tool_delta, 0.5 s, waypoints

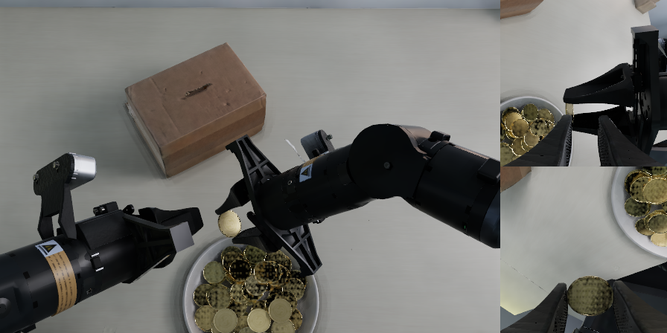R -17 481 179, -62 78 4, 50 44 -75, 33. L -71 417 155, 62 58 53, 73 -67 -12, 18. Camera 663, 0 88 47, 100 0 0

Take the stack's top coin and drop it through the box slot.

R494483476518494520497 L500500500500500500499
